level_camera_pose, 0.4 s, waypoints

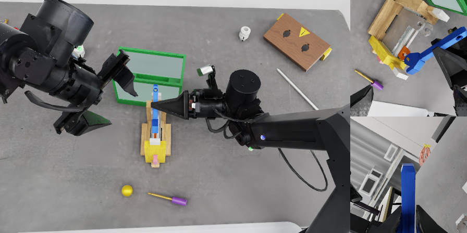R -11 539 306, -100 1 -1, 0 86 51, 10. L -77 468 260, 48 86 17, 67 -49 56, 70. Camera 704, 5 89 46, 100 -5 0
R497635327400501499500586551010 L481617315548586517567451556070

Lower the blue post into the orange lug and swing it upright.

R497637327400502499501586551000 L481617315548586517568452556070
